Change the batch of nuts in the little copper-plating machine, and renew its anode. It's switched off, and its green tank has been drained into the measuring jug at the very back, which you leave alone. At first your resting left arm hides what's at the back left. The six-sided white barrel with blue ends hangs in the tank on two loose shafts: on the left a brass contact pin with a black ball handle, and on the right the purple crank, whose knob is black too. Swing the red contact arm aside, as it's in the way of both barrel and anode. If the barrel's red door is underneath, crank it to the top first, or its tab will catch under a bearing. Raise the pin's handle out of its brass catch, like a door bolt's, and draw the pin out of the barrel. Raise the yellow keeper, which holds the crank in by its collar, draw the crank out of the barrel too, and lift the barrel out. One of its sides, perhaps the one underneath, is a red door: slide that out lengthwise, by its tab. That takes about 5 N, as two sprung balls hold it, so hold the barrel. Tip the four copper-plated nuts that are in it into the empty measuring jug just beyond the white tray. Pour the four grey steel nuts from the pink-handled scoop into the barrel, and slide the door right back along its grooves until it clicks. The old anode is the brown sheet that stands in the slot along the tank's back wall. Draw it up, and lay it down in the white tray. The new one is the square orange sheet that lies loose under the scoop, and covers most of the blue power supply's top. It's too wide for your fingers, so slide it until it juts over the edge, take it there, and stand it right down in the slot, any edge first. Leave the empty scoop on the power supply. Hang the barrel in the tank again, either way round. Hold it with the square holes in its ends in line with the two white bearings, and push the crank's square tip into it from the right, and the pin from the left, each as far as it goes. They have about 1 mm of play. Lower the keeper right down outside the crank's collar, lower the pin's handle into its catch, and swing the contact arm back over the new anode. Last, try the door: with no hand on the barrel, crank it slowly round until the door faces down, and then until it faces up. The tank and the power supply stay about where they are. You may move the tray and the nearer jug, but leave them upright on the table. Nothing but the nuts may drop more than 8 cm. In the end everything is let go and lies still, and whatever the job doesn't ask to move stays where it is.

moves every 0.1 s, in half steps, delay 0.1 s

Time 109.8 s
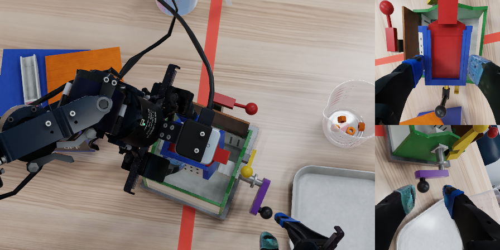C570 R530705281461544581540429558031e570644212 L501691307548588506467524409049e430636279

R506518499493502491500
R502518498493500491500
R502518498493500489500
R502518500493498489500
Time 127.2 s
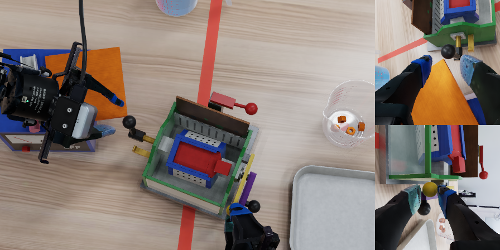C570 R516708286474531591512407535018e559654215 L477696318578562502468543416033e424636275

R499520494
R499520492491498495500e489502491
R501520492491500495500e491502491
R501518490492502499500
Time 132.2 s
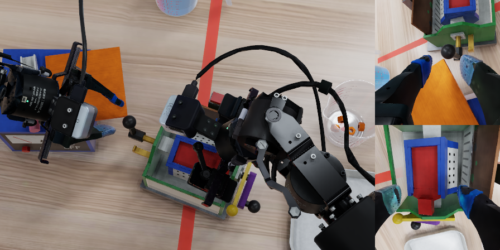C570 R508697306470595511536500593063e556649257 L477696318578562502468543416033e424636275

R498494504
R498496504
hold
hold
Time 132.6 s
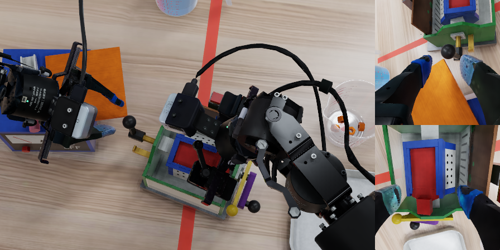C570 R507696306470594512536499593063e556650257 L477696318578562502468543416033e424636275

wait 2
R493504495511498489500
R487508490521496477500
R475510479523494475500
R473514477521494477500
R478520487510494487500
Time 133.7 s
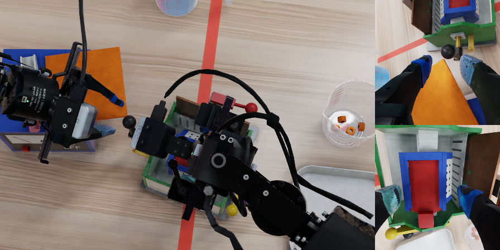C570 R503701306488594532531473591063e552652256 L477696318578562502468543416033e424636275

R497510492498500500467
R502504498500500498480e503496506
R502504498500500498481e503494506
R500506496498500500481
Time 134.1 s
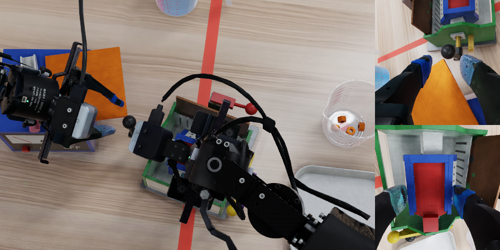C570 R502701305488594532531473591050e552652256 L477696318578562502468543416033e424636275

R500506496498500500481
R502502502491500509490
R507498505484502518490
R507498505480504521490
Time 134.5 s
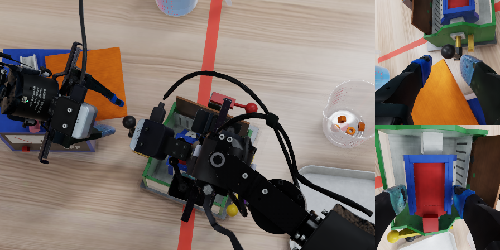C570 R503701306482595527532480593050e553651257 L477696318578562502468543416033e424636275

R509498505480502519490
R508498503480502521490
R509498505482502520490
R506500503489502511490
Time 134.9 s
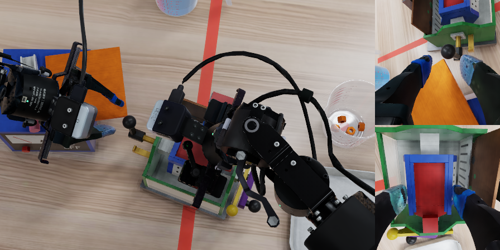C570 R504700307468594514534497594050e554650258 L477696318578562502468543416033e424636275

R504500500
R504502498
R504502498
R504502498
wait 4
L506508499498502498500
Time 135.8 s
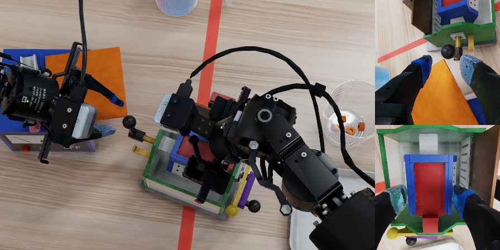C570 R504700308466593513535499594050e555649258 L477696318578562502468543416033e425636275

L514518496
L520524496498504500500
L522522495
L512516497498502502482
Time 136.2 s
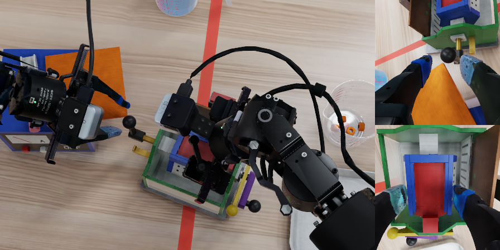C570 R505700308466593513535499594050e555649258 L480699318579562500467542416033e427637276

L506506497498502500482
L498504498498500500491
L498504498e501508494
L498504496
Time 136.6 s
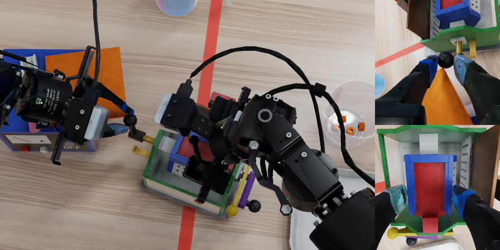C570 R504700308466593513535499594050e555649258 L481699318579562499466542416020e429638276

L500506496
L503504494498500502506
L507502489
L510502487
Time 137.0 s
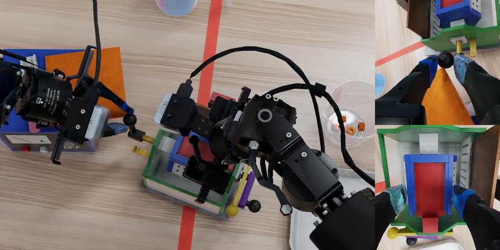C570 R505700308466593513535499594050e555649258 L481699318578562500467542416020e428639276

L512504482
L510504485
L508504487
L507506487498500500500
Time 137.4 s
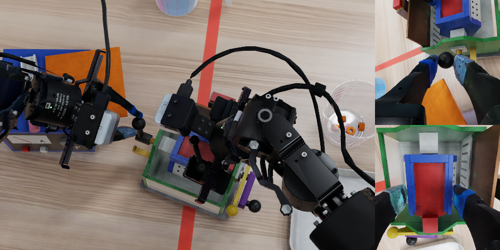C570 R505700308466593513535500594050e555649258 L485699316579561500467543416020e428639275

L507506489
L507506487498502498500
L507506489
L503506490
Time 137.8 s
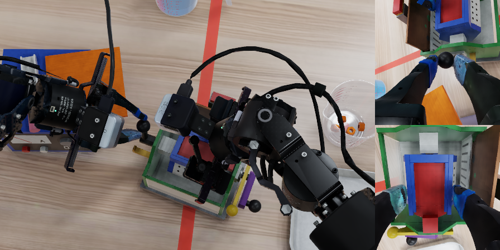C570 R505700308466593513535500594050e555649258 L486699316580561501468543416020e428640274

L503506490
L503506490
L503506490
L503506490
L503506490
L503506492
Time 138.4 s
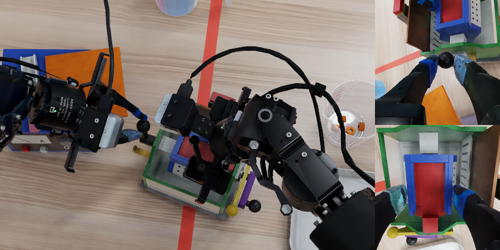C570 R505700308466593513535500594050e555649258 L486699316580560501468543416020e428640274

L503504492
L503504492
L503506492
L501506492
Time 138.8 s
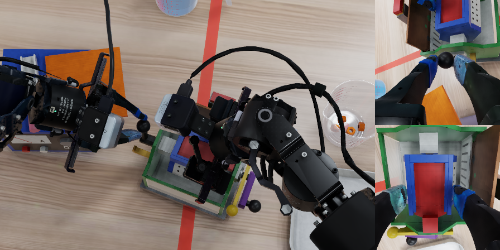C570 R505700308466593513535500594050e555649258 L486699316580560501468543416020e427640274

L501506492
L501506492
L501506492
L503506492498502502509
L503504492
L496504480512500499500
L487502479530496496500
L479508474534492496500
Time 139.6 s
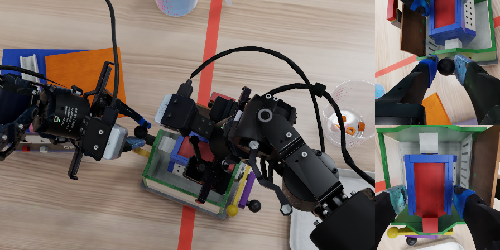C570 R505700308466593513535500594050e555649258 L488701310580560504466550420019e425641270

L470512483534488498500
L474518485532486500514
L478518487534484502500
L481518490534482502493
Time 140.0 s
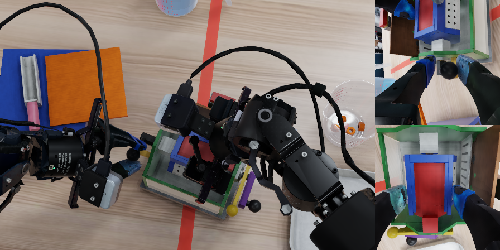C570 R505700308466593513535500594050e555649258 L485705306580555525473569433032e419642261

L485520494531482502487
L488512501518488502493
L489510505514488502500
L487512508519486504500
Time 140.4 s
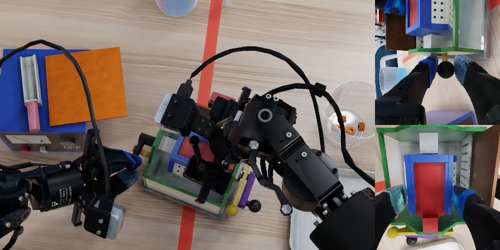C570 R505700308466593513535500594050e555649258 L483709305576551540477579443020e418644256

L491512505516486502500
L491508507512488503500
L491510509513488505500
L491512509517484504500
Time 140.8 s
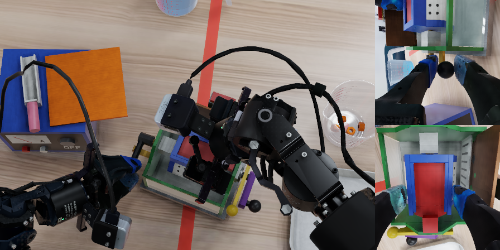C570 R505700308466593513535500594050e555649258 L484711305572547551480584450020e419647253

L491512509516484502500
L491512509512486503500
L489506509506492503509
L489502509502496502509
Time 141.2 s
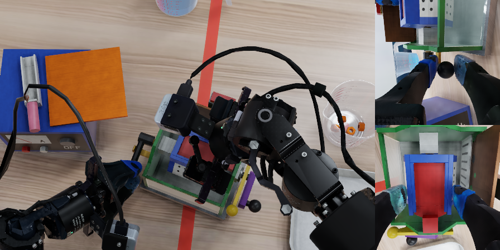C570 R505700308466593513535500594050e555649258 L484713305568543560483588456024e421649251

L489498511502498502505
L490496515
L490494515
L490494515
L492496513
L495496511
L495498507
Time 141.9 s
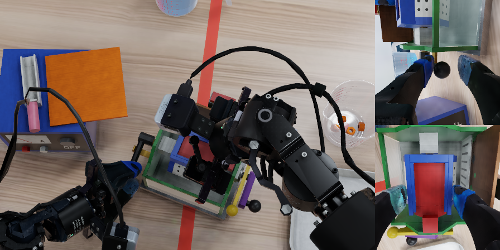C570 R505700308466593513535500594050e555649258 L483714304567543560483588456029e421649251

L498498504
hold
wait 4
R500500500500500498515 L476484489502496500500
R500500500500500500515 L453468477506492499500
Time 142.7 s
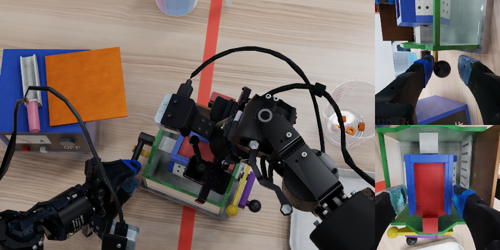C570 R505700307467593513535500594052e555649258 L482712305567543561483589457029e420648251

R500500500500500500511 L461482477
R504470500 L467490490508488501500
R508440499502500498500e529476511 L467478508520478500500
R507448505e526476511 L478488501514486500500
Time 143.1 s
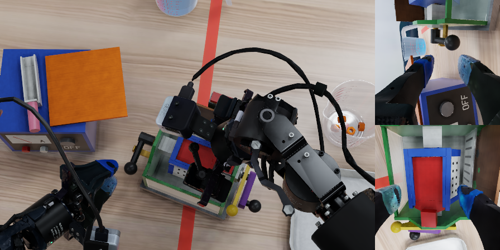C570 R505696306467594511536501593063e556648259 L474707305559536572488593464029e416645247

R497456529507500495500 L490496501510488499500
R483456540505500493500 L493490511516482498500e515520474
R468446550506498497500 L499490512518482498500e520526469
R476474555500500500460 L507494509515482494500
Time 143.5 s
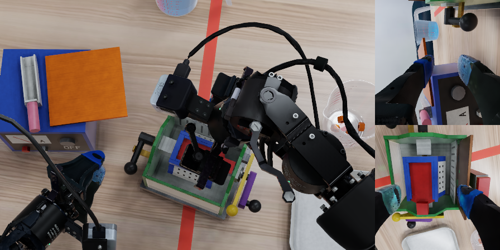C570 R503687312471594514535497594063e555644264 L471704309550527582490596475029e418647244

R487502558496500502460e469466546 L510498513511484495500
R492512551496500502473e471466542 L512496517511488495500
R497508543498498498492 L510494515511490495500
R494504531 L509496511507492495500e526522481
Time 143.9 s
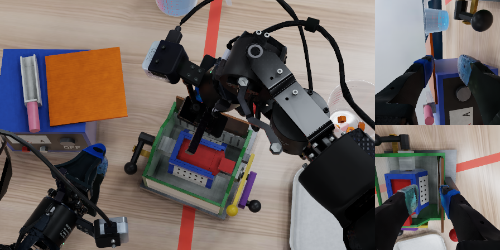C570 R502689322470595511535500594023e550639271 L471704311543519588495598481029e422651242

R492500517 L508494515507492495500e530522480
R495498507 L505500511507490493500
R496498502 L507504507505492495500
R498498502e503488508 L507500511505494495500
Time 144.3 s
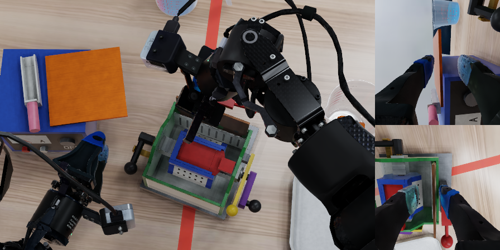C570 R501689324470595511535501594023e547638273 L471703315538513592498599487029e427655240

R498498502e503486508 L506494513507492495500
R503496506 L506494515507492495500e531518488
R502498504 L507496511505494495500e531518486
L504502503502496496500
